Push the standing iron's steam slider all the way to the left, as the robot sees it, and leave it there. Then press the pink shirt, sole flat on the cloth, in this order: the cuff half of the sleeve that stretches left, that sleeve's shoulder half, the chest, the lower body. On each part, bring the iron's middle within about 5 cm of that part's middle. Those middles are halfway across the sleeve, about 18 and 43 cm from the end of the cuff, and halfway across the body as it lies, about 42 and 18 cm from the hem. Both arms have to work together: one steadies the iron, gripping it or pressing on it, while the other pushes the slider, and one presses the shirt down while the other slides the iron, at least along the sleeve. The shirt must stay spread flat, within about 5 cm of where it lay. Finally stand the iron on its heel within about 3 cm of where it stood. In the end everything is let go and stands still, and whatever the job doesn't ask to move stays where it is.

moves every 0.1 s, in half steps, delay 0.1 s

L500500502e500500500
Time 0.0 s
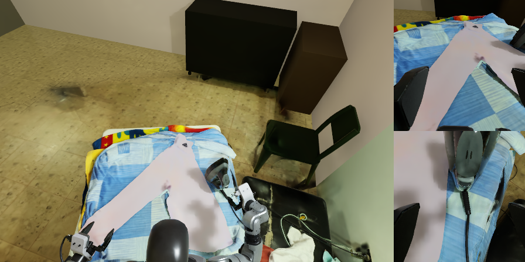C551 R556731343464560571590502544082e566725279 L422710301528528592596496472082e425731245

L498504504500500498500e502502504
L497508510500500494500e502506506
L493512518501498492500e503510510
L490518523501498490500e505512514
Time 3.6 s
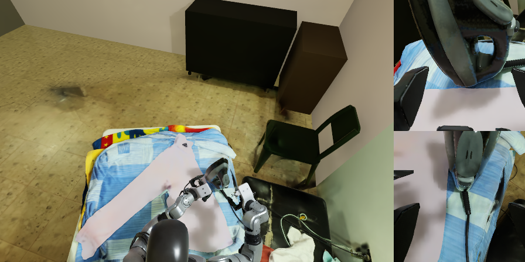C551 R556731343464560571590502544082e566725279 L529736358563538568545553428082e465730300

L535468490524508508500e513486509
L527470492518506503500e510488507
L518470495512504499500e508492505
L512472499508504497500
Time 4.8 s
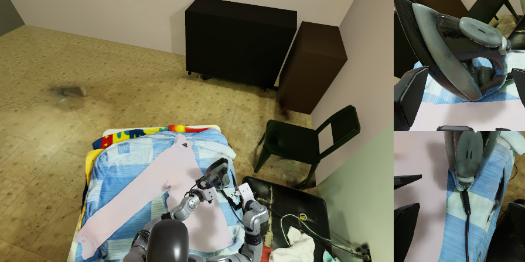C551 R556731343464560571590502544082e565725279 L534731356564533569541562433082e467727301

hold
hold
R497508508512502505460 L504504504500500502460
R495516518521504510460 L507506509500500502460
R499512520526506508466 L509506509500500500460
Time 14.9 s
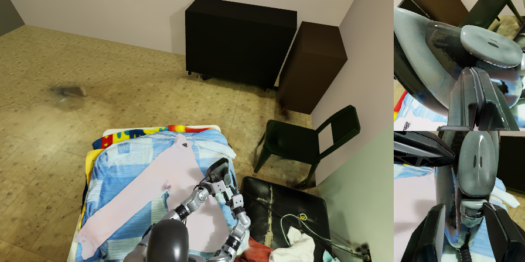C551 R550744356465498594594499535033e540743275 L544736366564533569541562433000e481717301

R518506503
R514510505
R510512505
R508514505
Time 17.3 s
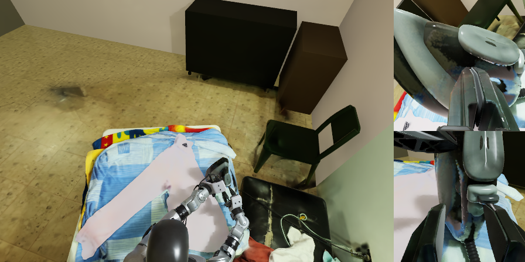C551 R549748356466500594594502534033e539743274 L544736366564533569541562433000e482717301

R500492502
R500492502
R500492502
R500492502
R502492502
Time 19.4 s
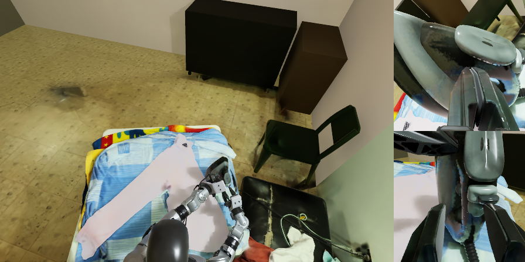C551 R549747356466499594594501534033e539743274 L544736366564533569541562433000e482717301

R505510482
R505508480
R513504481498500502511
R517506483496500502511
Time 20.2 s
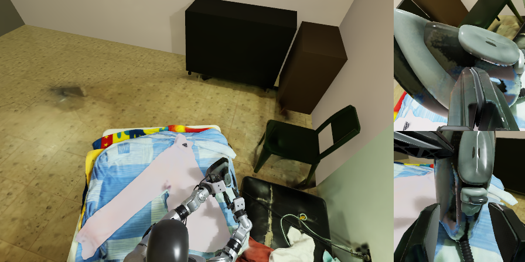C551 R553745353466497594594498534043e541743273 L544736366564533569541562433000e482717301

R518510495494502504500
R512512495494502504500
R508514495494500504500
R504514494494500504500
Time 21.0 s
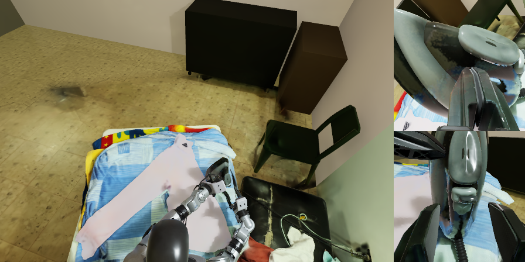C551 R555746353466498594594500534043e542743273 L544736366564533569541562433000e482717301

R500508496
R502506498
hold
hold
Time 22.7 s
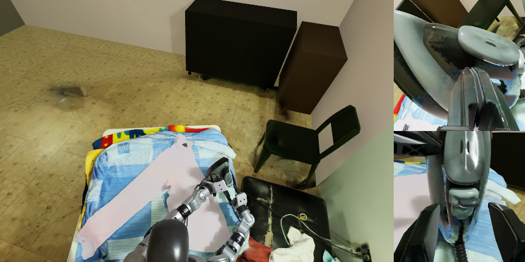C551 R554747359463499593593502537043e544740279 L545736367565532569540562433000e484714301

R492496503 L498504504
R488496501
R490494501 L496504504
R490496501
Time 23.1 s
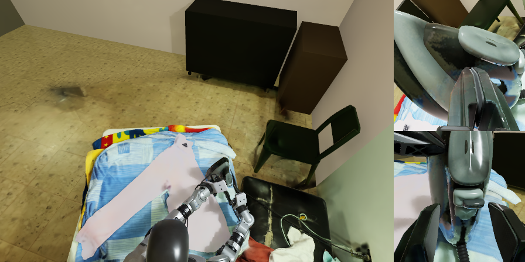C551 R554747358463499593593502537043e544741278 L546736367565532569541562433000e485713301

R488498501
R490498499
R490498499 L502502500
R488498499
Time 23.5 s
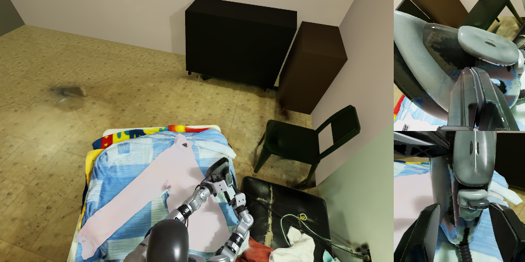C551 R553747358463499593593502537043e543741278 L546736367565532569540562433000e485713300

R488498499 L496504506
R486498499 L500504502
R484498499 L498504504
R486498499 L498504502
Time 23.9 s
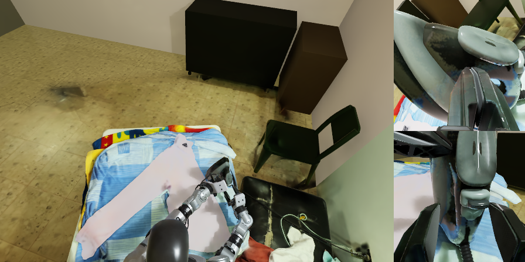C551 R552747358464499593593502536043e543742277 L546736367565532569540562433000e487711300

R484498499 L500504502
R484498499 L500504502
R484498499 L496502502
R486498501
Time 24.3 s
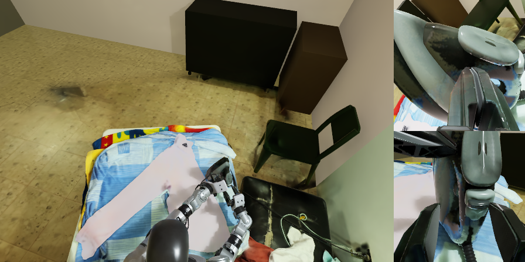C551 R551747357464499593593501536043e542742276 L546736367565532569541562433000e487711300

R488498501
R488498501
R488498501
R490498501
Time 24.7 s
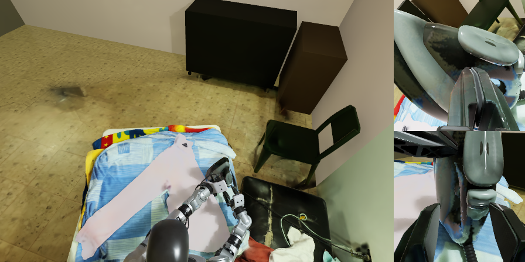C551 R551747357464499593593501536043e542742276 L546736367565532569541562433000e487711300

R490498501
R492498501
R494498502
R494498502
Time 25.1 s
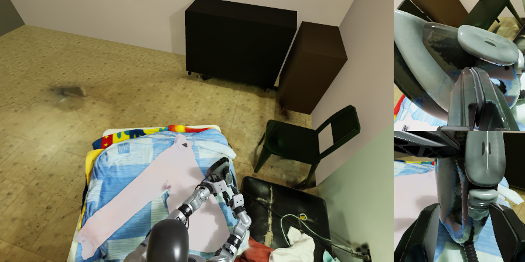C551 R551747357464500593593501536044e541742276 L546736367565532569541562433000e487711300

R494500502
R496498502
hold
hold
hold
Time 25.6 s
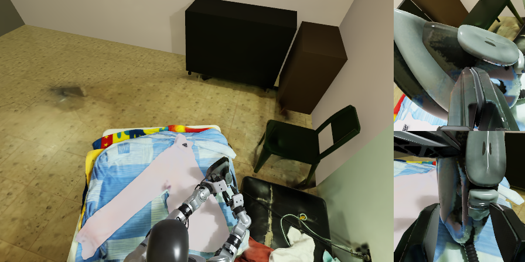C551 R550747357463500593593501537044e541742276 L546736367565532569541562433000e487711300

hold
hold
hold
R512500503502498500518 L498500494500502500540
R524500506502496500518 L495498490500502500540
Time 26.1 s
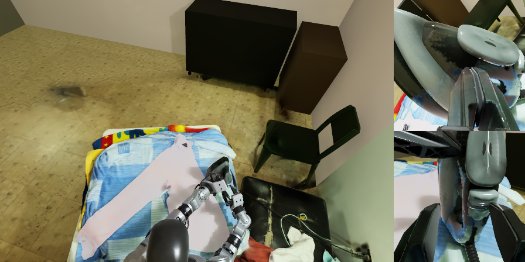C551 R549747358461499592592500539052e542742277 L545737367565533569541561432011e485713300

R534504506500500502509 L495490488502502500535
R533508510 L497482484504502500515
R529506516502508504500 L497484484
R519506521504508502500 L497486484
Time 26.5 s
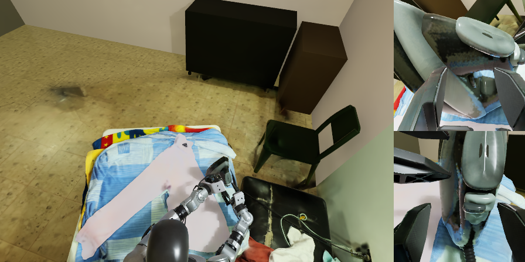C551 R551747360457498590590500543061e544740281 L544736365565533568541561432046e480718302

R512508523504508502500 L495488488
R510508525502508502500 L493492491
R510510523500508502500 L492492493
R511510517500508500500 L496492494
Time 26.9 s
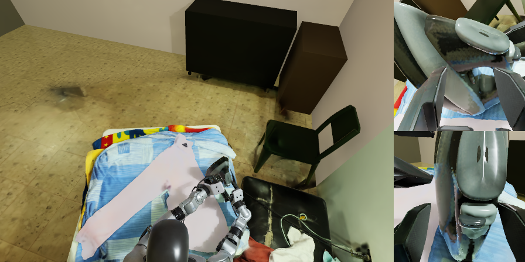C551 R549747365457494590590501543061e545737286 L542735364565533569541561432046e477721302

R511510517500508500500 L496494494
R511506517500506500500 L494496494
R511506517500506500500 L494496496
R511508513500508500500 L494494496
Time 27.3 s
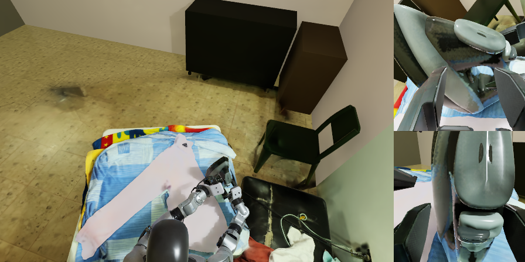C551 R548747368457493590590501543061e546734290 L541735363565533569540562432046e476722302

R511508513500508500500 L494494496
R511506513500506500500 L494496498
R514506507500506500500 L496496498
R514510501498506500500 L494496498
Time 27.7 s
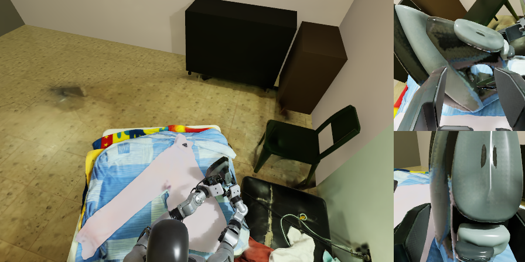C551 R547747370457491590590500543061e547731293 L541734362565533569540562432046e474723302

R516508499498508502500 L490496495
R518502501500508500500 L490494495
R520500501500508500500 L492492495
R518500501500506500500 L494492496
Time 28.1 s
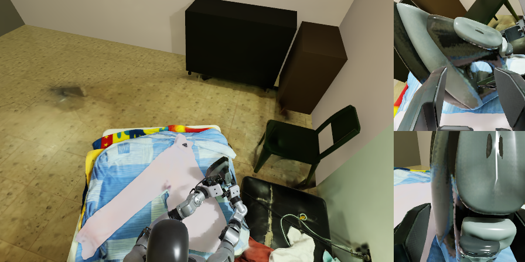C551 R547748370458492590591500542061e548730294 L540734361565533569540562432046e473724302

R514500501500506502460 L492494497
R508500503500504500460 L492496495
R504500500500502500460 L492494495
R500500500500498500462 L492494495
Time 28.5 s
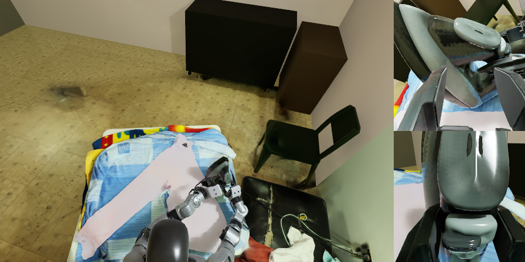C551 R549748370461492592592501540038e548730294 L539734360565533568540562432046e472725302

R500500500500500500462 L492494497
R500500500500500500462 L492494497
L492494497
L492494497
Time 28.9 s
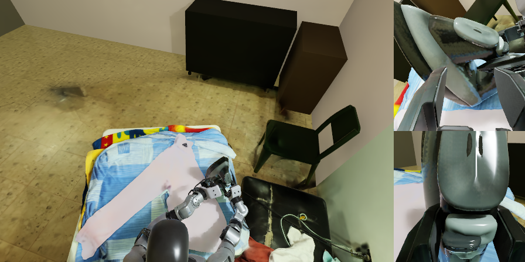C551 R549748370461492592592501540038e548729295 L538733359565533568540562432046e471725302

L492494497
L494496498
L494496502
L496496502
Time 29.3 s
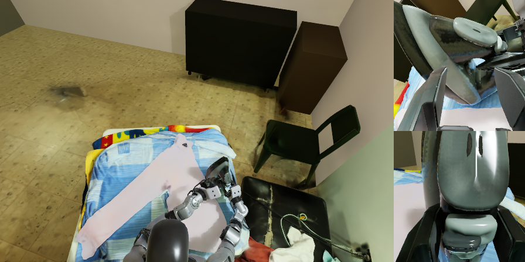C551 R549748370461492592592501540038e548729295 L537733358565533568540562432046e470726301

L496496504
L496496504
L498496504
L498496502
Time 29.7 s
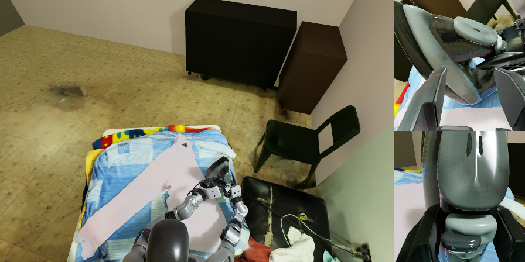C551 R549748370461492592592501540038e548729295 L537733358565533569540562432046e470726301

hold
hold
hold
hold
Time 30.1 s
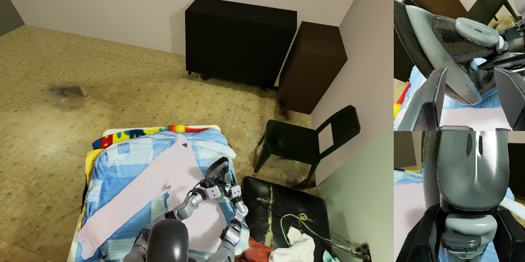C551 R549748370461492592592501540038e548729295 L537732358565533569540562433046e470726301

L496504502e496502500
L481508509502496500500e490510497
L463516515504490500500e478518492
L440522520506486500500e469528486
L420528523508482501500e457536479
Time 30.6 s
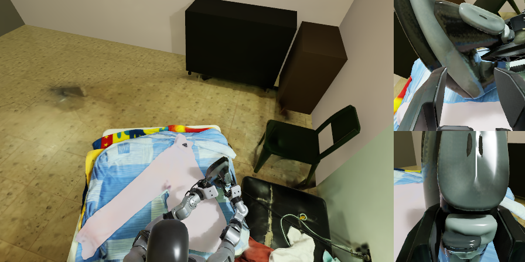C551 R549748370461492592592501540038e548729295 L531736360561533572544562435046e466729299

L404532521512478503500e450542470
L389536516514476507500e442542462
L375538507517474511500e435542451
L366536495519474515500e430540441
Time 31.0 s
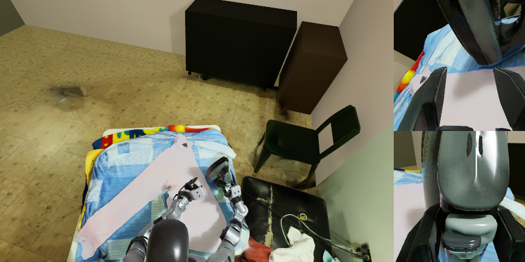C551 R549748370461492592592501540038e548729295 L510746363547532582550567445046e456737292

L361534480521476521500e427534429
L362526464522478526500e425526419
L367516449524482530500e426516413
L380506438524488534500e428502407
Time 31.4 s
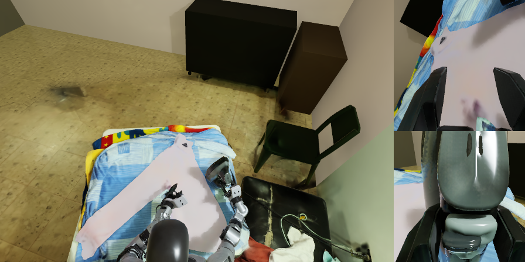C551 R549748370461492592592501540038e548729295 L484755356529530591545580460046e443742278

L397494427521494538500e432490407
L415484422521500540500e438476410
L435474419519506539500e444466414
L456468419517510539500e449456422
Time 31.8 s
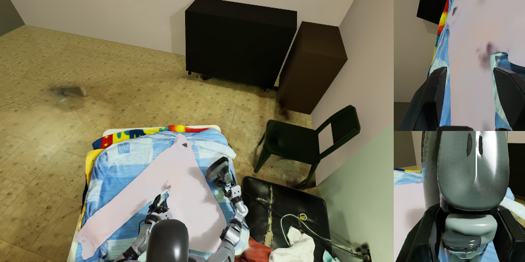C551 R549748370461492592592501540038e548729295 L466756342520527594525592469046e431739262

L473464422515516537500e455450431
L489464425514520533500e460446441
L503464432510522527500e467446452
L514464439508522523500e473448462
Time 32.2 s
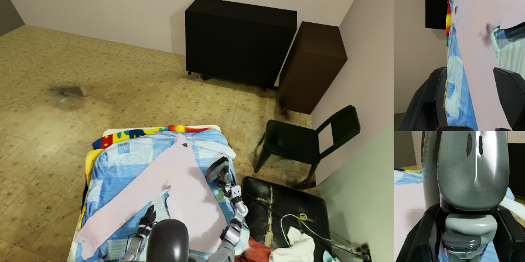C551 R549748370461492592592501540038e548729295 L462751328524525594502597474046e424730250

L520468447507522519500e480454471
L519476455505518514500e483460479
L518484465503514510500e489468485
L512490477500510506500e493478491
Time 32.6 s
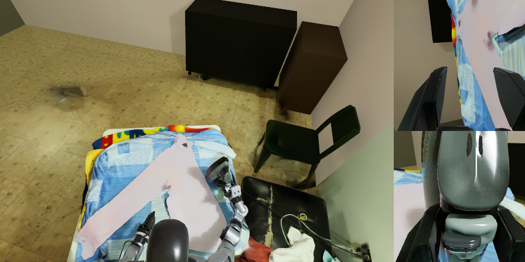C551 R549748370461492592592501540038e548729295 L465745321532523592489597479046e420723246

L507500484498506502500e496488494
L503504490
L503508492
L501508492
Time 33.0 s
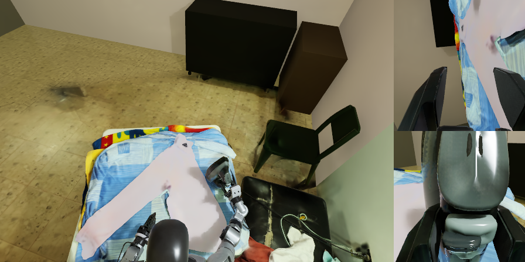C551 R549748370461492592592501540038e548729295 L466744320533522592488597480046e420722245

L501510492
L501510492
L500508494
L500506496
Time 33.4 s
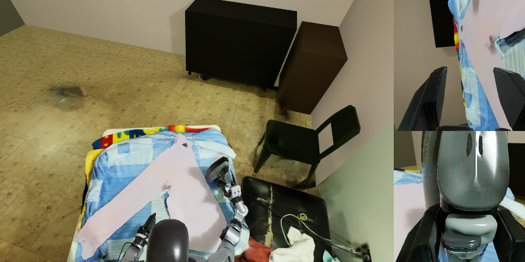C551 R549748370461492592592501540038e548729295 L466745319534523591488597480046e420721245

L500504496
hold
hold
hold
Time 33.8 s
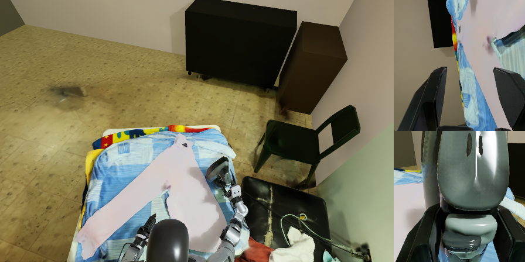C551 R549748370461492592592501540038e548730294 L466745319534524591488597479046e420721245

hold
R495480514
R488460527504500502490
R483448537
R483438537510500501490
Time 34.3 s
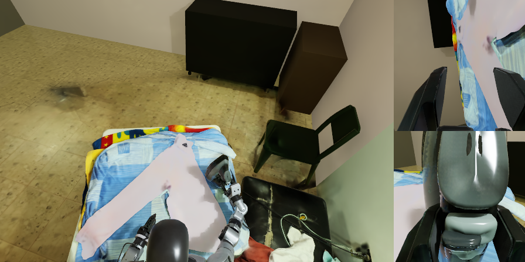C551 R547746373461493592592503539038e547730295 L466745319534524591488597479046e420721245

R486440533512498501490
R486440529514500501490
R492444522512500501490
R497444518512502499490
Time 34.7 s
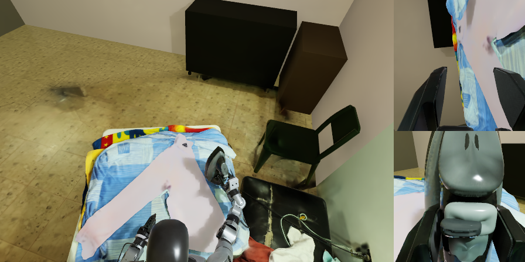C551 R545741377460492591592504540038e545730296 L466745319534524591488597479046e420721245

R499434512508500497490
R500424506506500494490
R474428494503496492490
R445436486503492490490
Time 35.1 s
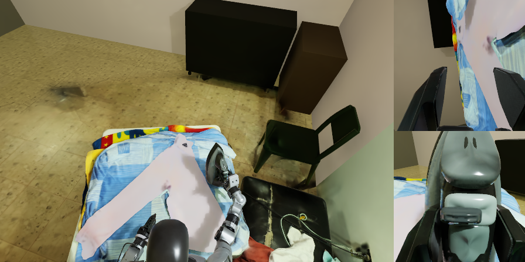C551 R544736378461496592592506539038e542733294 L466745319534524591488597479046e420721245

R425442483501490490490
R417442482503486490490
R417440480505486490490
R419440480507484490490
